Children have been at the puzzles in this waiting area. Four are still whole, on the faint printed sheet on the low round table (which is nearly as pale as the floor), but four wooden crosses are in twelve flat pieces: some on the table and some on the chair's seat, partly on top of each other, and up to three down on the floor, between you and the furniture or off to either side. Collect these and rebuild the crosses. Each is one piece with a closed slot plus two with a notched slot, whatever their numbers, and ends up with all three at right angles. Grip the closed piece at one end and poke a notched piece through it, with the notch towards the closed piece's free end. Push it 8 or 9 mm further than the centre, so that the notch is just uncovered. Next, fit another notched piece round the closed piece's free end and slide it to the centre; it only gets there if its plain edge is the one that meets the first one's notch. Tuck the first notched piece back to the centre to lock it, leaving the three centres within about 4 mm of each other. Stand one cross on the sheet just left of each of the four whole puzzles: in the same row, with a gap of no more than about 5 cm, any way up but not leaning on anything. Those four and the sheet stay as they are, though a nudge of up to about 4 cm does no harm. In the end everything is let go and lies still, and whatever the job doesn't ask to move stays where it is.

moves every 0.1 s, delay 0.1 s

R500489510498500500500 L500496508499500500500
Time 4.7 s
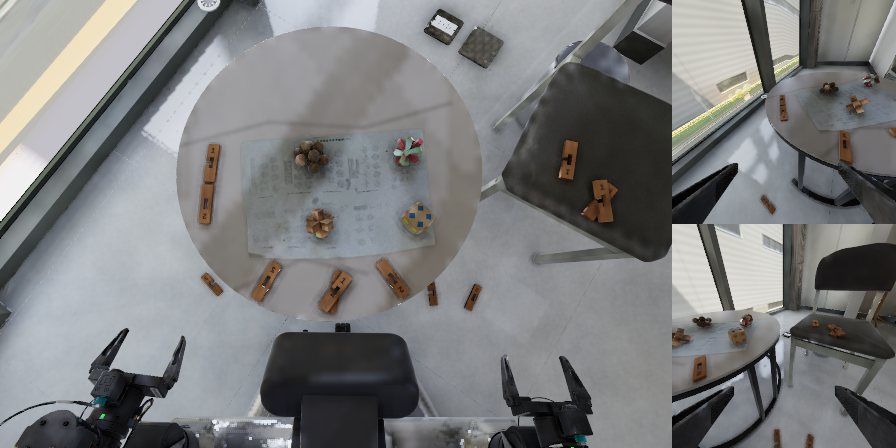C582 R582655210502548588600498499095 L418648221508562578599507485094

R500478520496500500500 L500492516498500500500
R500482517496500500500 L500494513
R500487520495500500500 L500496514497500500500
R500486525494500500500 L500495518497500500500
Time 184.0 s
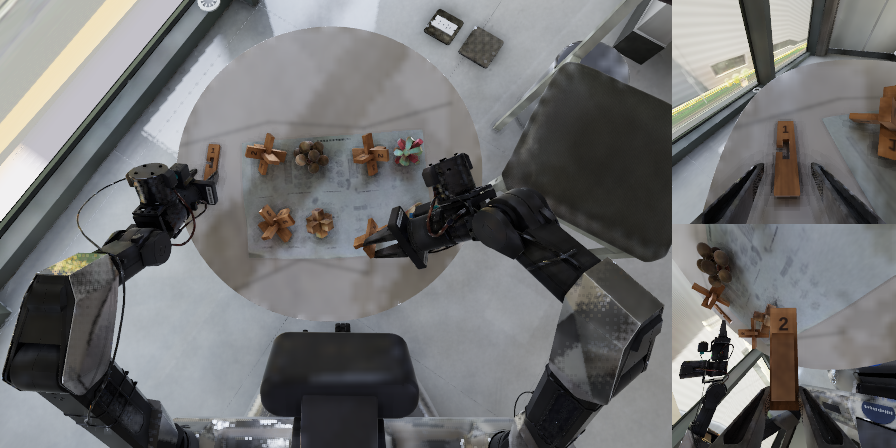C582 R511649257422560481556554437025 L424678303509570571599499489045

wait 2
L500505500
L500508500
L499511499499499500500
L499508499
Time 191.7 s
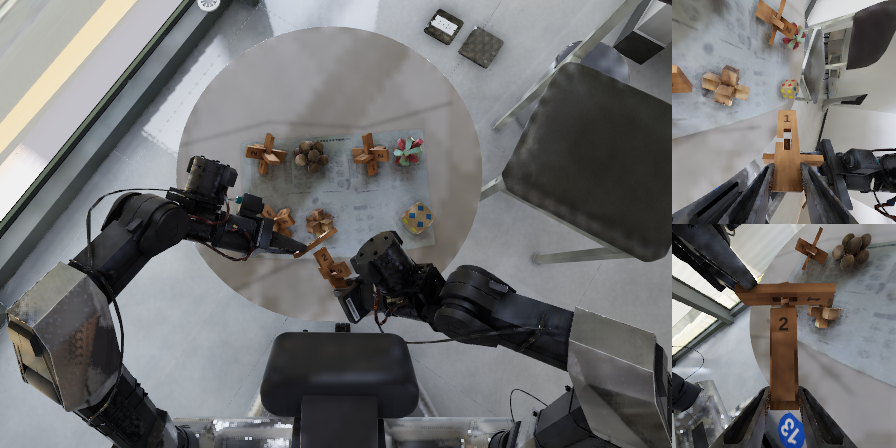C582 R498653240444582505571545554025 L483645255585548479550414509024

hold
hold
hold
hold
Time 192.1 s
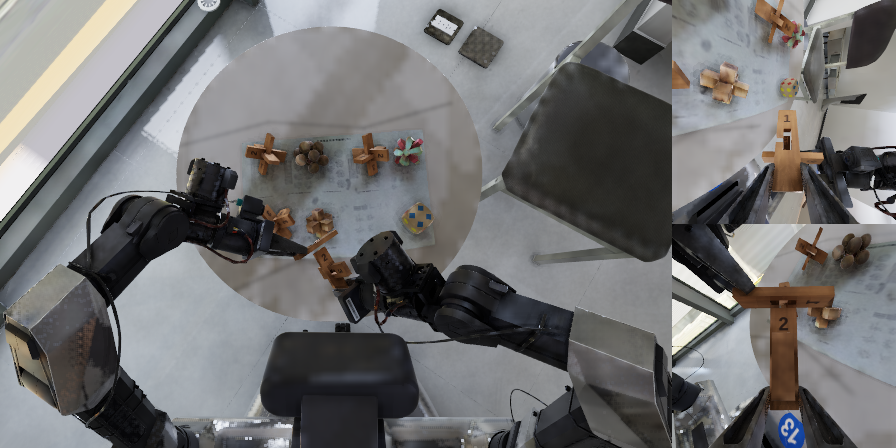C582 R498653240444582505571545554025 L483645255585548479550414509024

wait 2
L501501498
L502502496
L502501496
L501500497
hold
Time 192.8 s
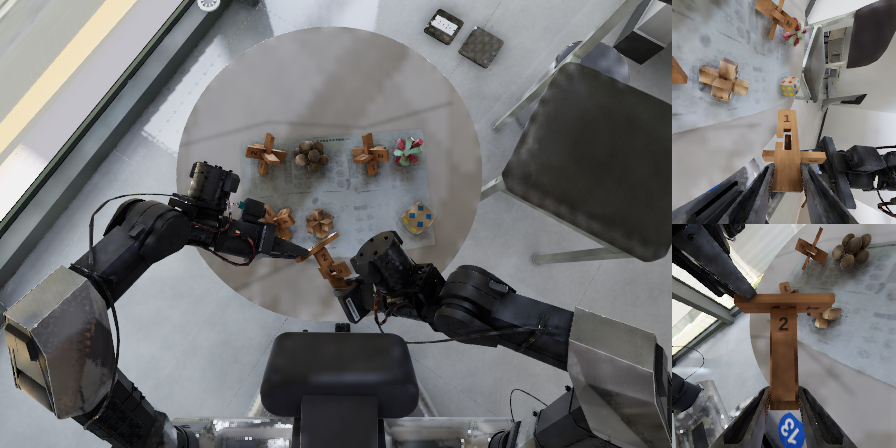C582 R498653240444582505571545554025 L483645254585547479550414509024

L500500499
L501500499
L501500498
L501501498
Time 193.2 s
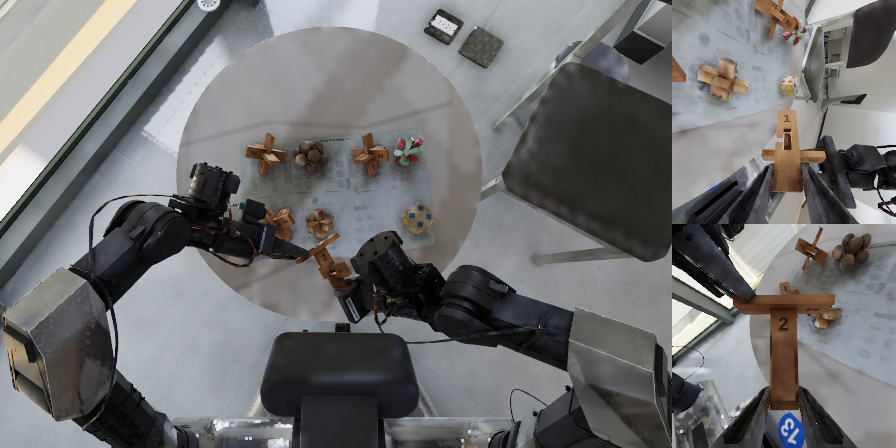C582 R498653240444582505571545554025 L483645253585547479550414509024

L502501497
L501501497
L501500498
hold
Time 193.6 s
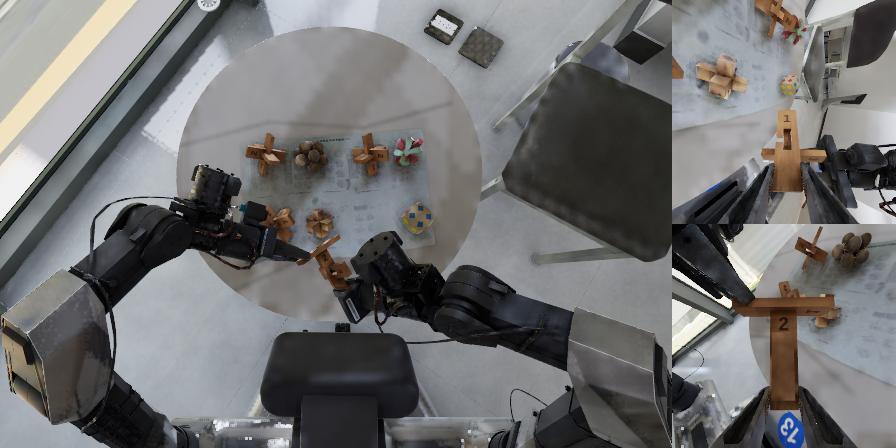C582 R498653240444583505571545554025 L484646253585548479550414509024

hold
L502501497
L503501495
L503501495
L503501495
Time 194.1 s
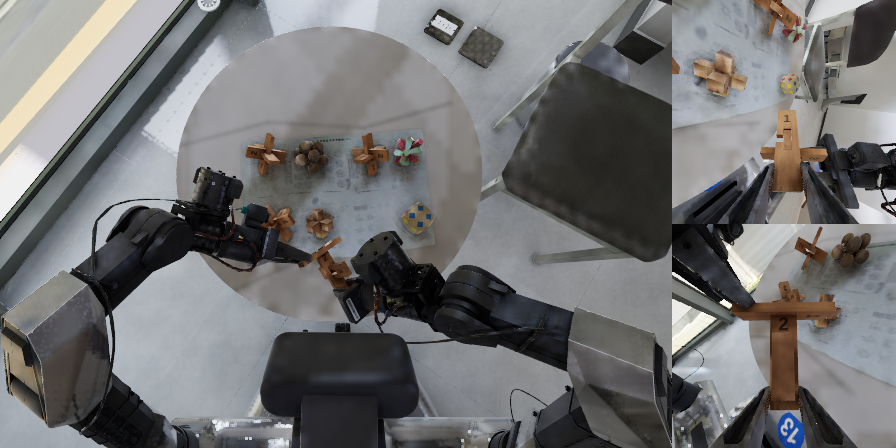C582 R498653240444583505571545554025 L485646252585547479550414509024

L503501494501501500490
L503501494
L503501494
L503501494
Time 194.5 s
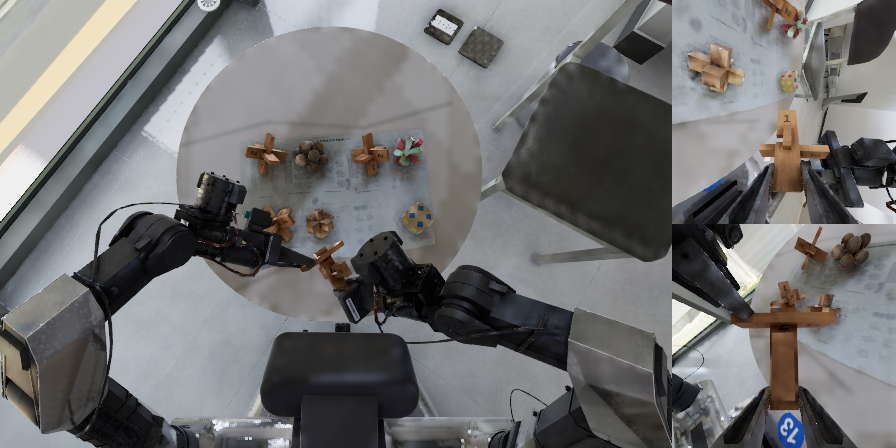C582 R498653240444583505571545554025 L486646250585548478550414508024

L503501495
L503501495
L503501494
L503501495
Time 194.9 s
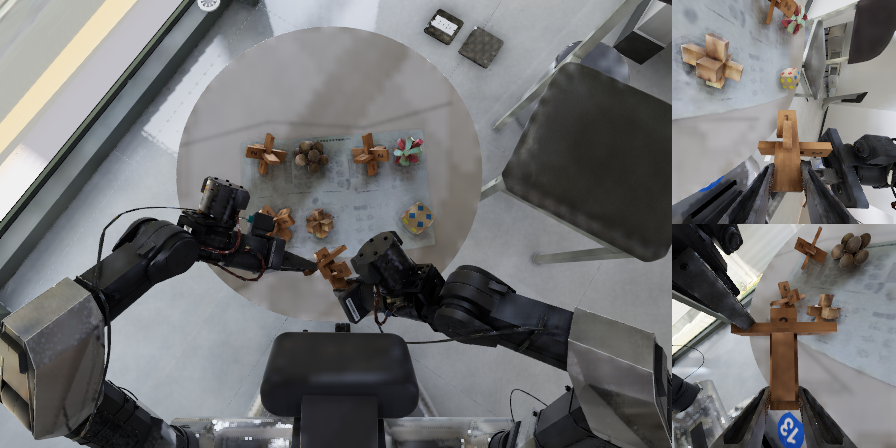C582 R498653240444583505571545554025 L487647248585548478550414508024

L503501494
L503501494
L504501493
L504501493
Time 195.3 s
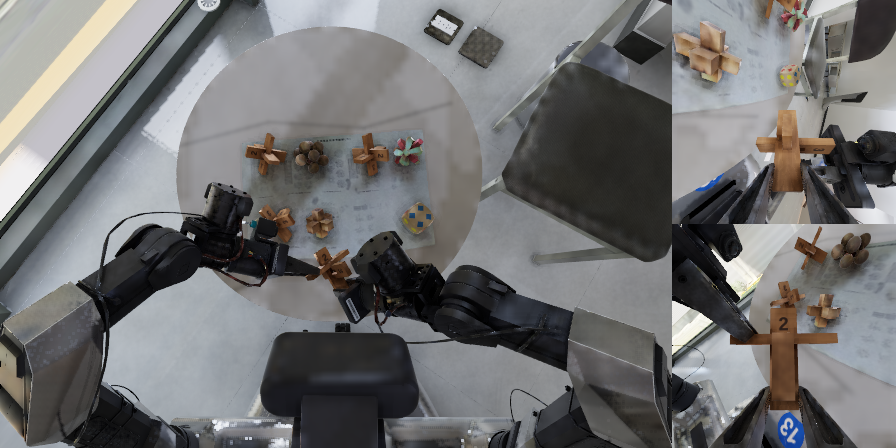C582 R498653240444583505571545554025 L488648246585548479550414508024

L503501494
L503501494
L503501494
L503501494
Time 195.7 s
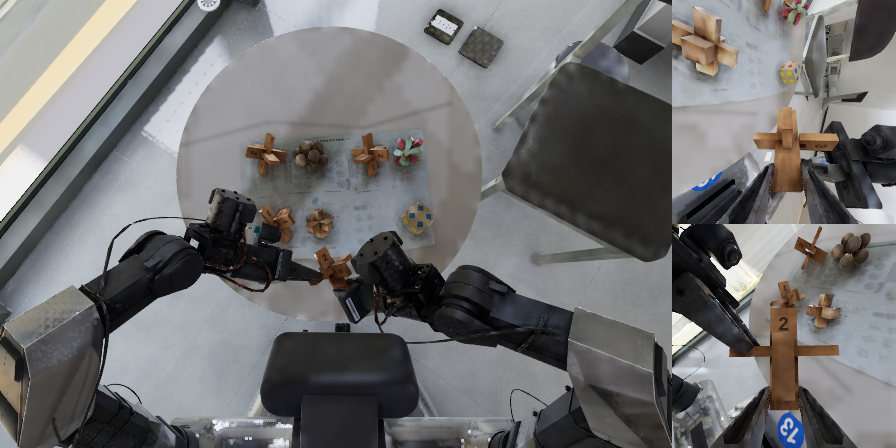C582 R498653240444583505571545554025 L489648244585548478550414508024

L502501496
L501500498
hold
hold
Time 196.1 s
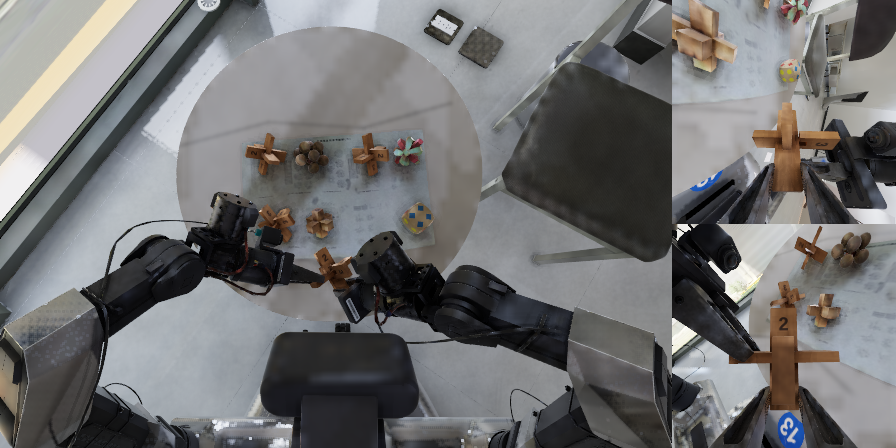C582 R498653240444583505571545554025 L490648243585548479550414508024

L500500499500501500540
L500500499500501500540
L500497500499500505540
L500495501498500510540
L502491502498500511530
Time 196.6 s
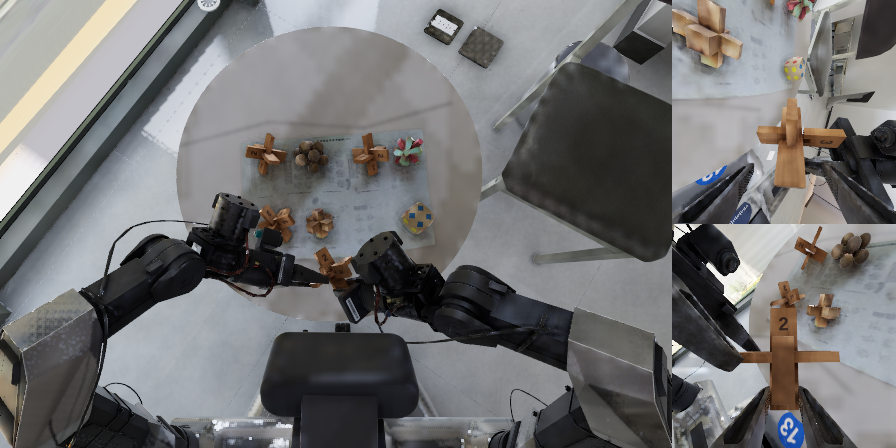C582 R498653240444583505571545554025 L489648242581554478557418509077

L503491501498500511517
L503493500498501511505
L503493500498501511500
L508500504498501506500
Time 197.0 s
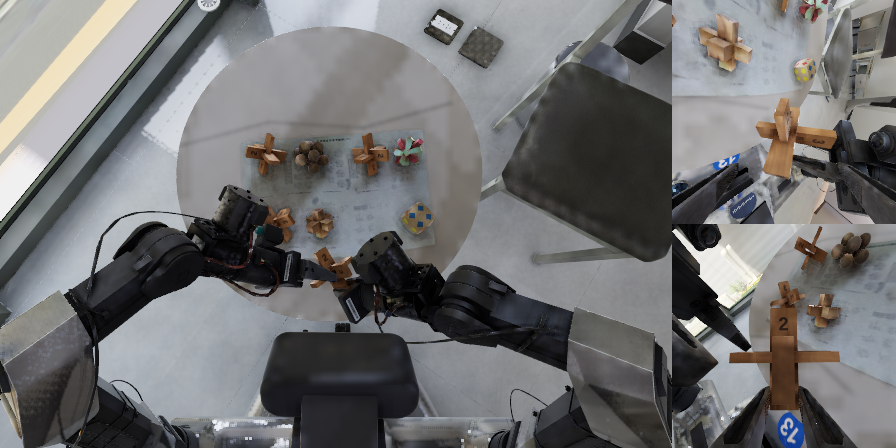C582 R498653240444583505571545554025 L489644243571566477570429512094

L513506506
L513512507
L512511506
L508508505
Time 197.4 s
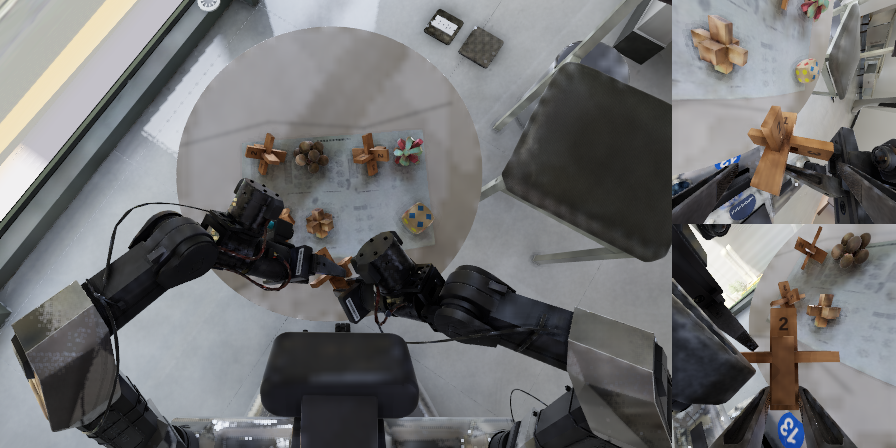C582 R498653240444583505571545554025 L493646245571566475570430511094

L502508502
L498508501
L497506501
L496506501
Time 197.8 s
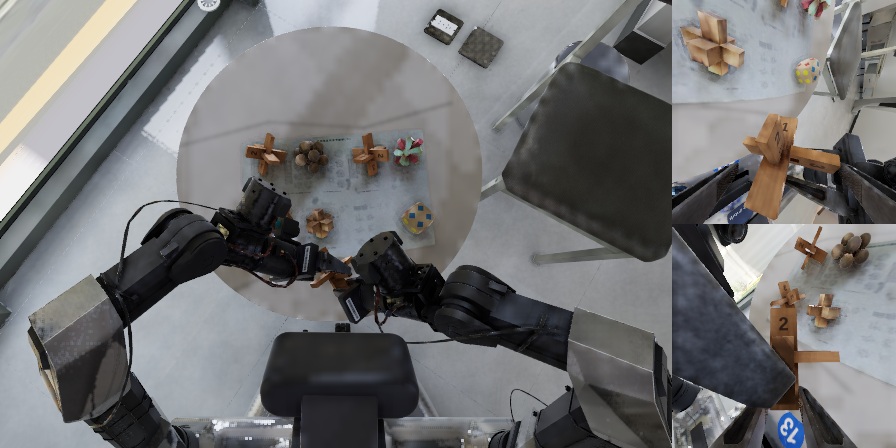C582 R498653240444583505571545554025 L494648245570567475570430511094

L496506501
L496506501
L495507500
L494508500
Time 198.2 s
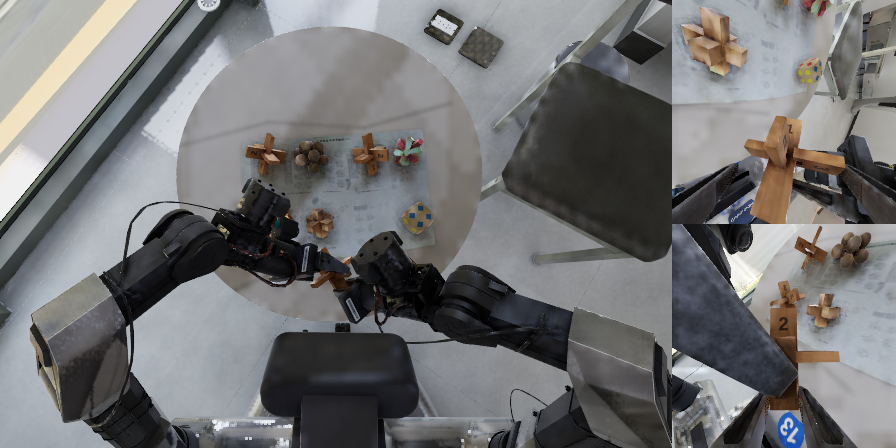C582 R498653240444583505571545554025 L494650245571566475570429511094

L494507500
L496504501
L497502501
L497502501
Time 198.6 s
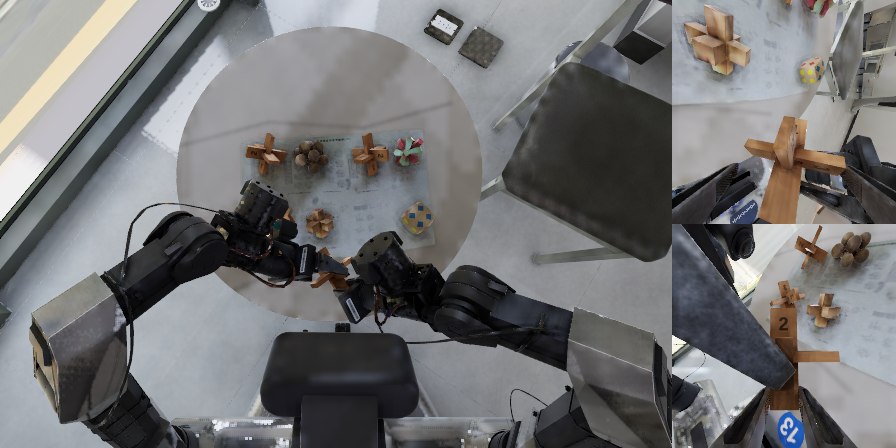C582 R498653240444583505571545554025 L493651245571566475570429511094

L497502501
L497503501
L497502501
L498502501
L498502500
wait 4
L500497502
L501494504
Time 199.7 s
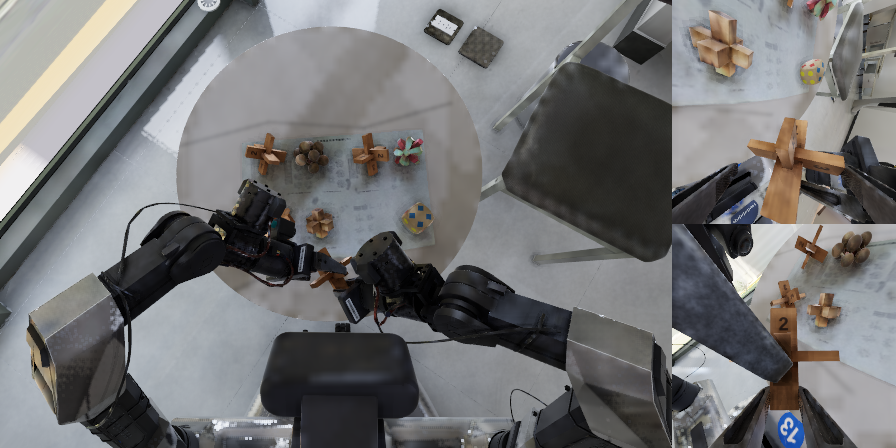C582 R498653240444583504571545554025 L492650245571566475570429511095

L497492509
L493492513
L488489517503500500500
L485487520505500501500
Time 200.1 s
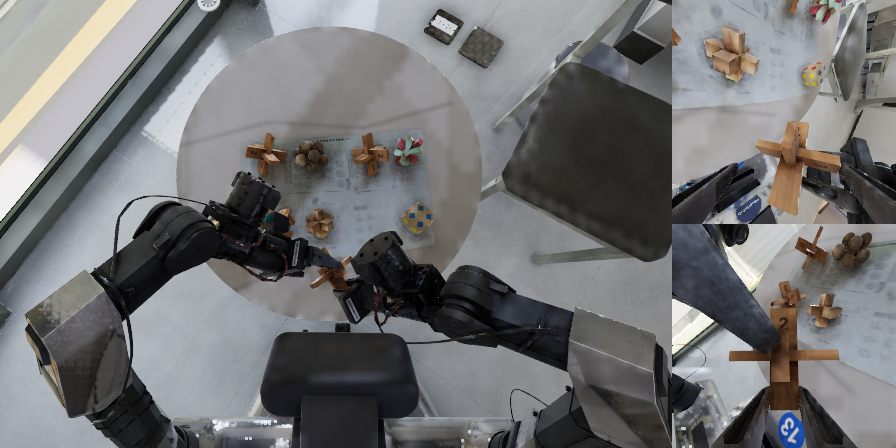C582 R498653240444582505571545554025 L488648248569568475572431511095

R504502507494506502490 L484488517509500503500
R507503514488512503490 L484490513513501505500
R511504520486515503490 L484489506514502506500
R511504520486514503490 L483486504515502505500
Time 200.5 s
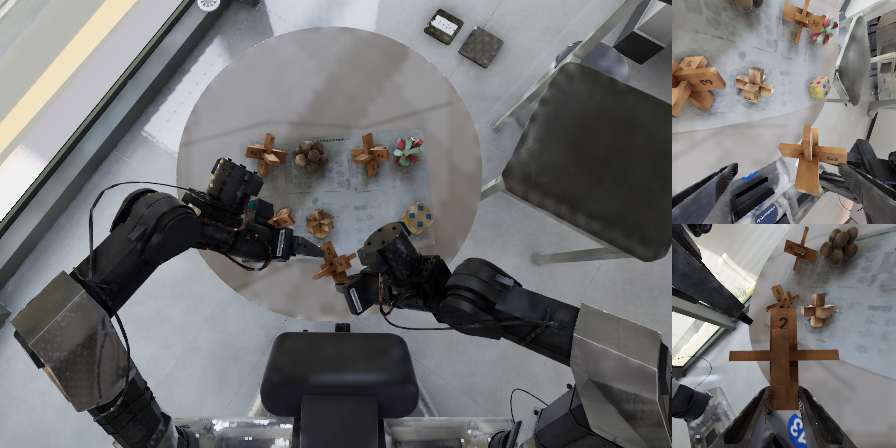C582 R500652244440580502574555538025 L480647254561578484579438500095

R511505519486514503490 L483486501515502504500
R511506520486515503490 L482487500515502505500
R511507519486515502490 L482487498515502505500
R511507519485515502490 L483486497515502504500
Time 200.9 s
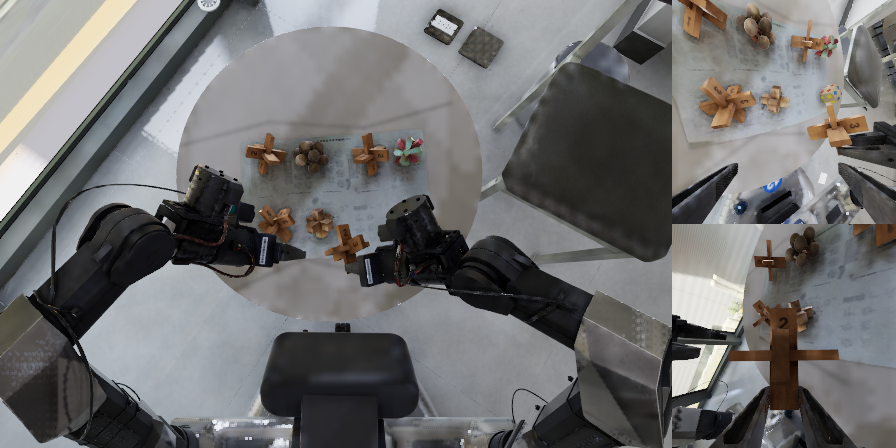C582 R504652252435576500576564511025 L471646255551586498585449487095

R510507519485514503490 L483486495515503504500
R510508519486514503490 L483486495515503504500
R510510519486515503490 L484487495516502504500
R510510518485514503490 L484488494516502504500
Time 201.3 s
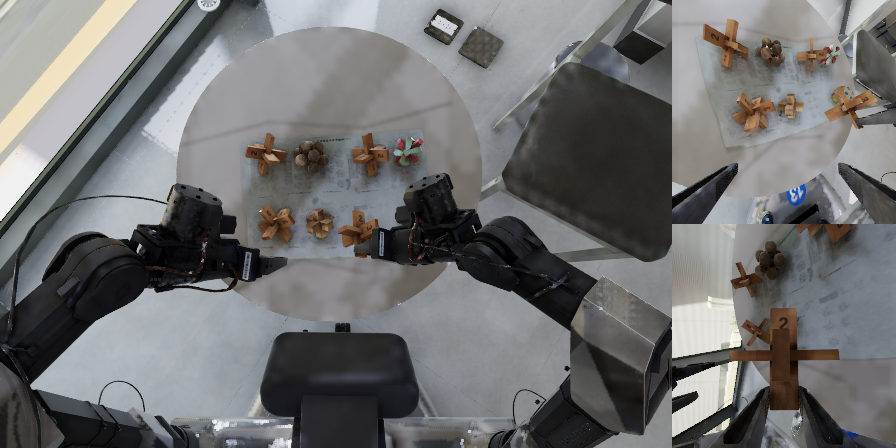C582 R508653258430572498571568482025 L463645254541590514590463476095

R510512518485514502490 L484488493515503504500
R510513518486515502490 L483488493515503504500
R509516516486514503490 L483488494515503504500
R509517515485514503490 L483489493515503504500
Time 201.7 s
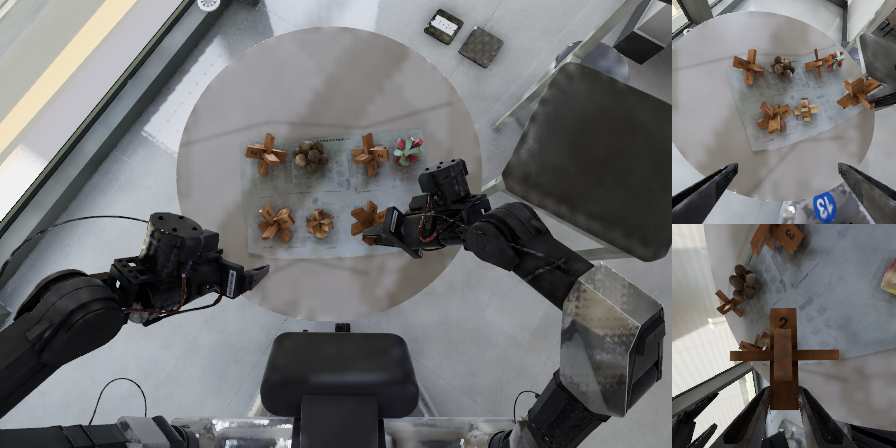C582 R512656265426568499561566456025 L454645252532590529592479467095

R507521511488511502490 L486489494514502503500
R504523506492508501490 L489490495512502501500
R502521502493506501490 L493491496509502500500
R501516500494503501490 L495492498507501500500
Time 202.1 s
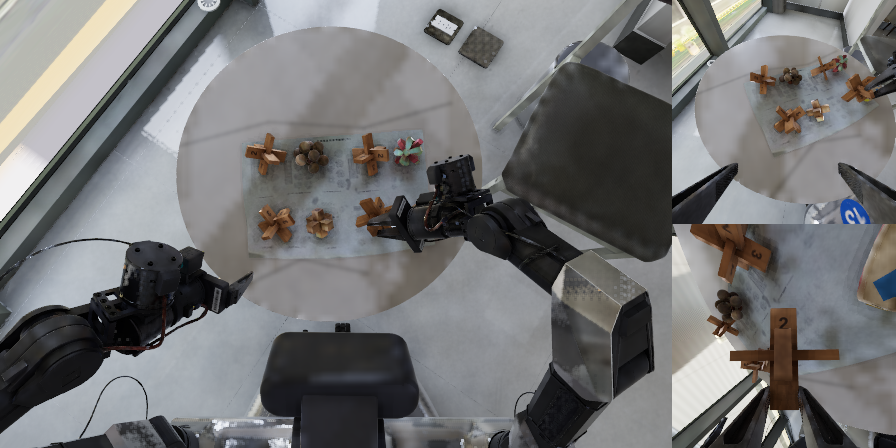C582 R513662269424565501552561440025 L448644250526587542592491463095

R501513500497501500490 L497492499506502500500
R500512500 L498493499506502500500
R500512499 L497494498506501499500
R500512498 L498494498506502499500
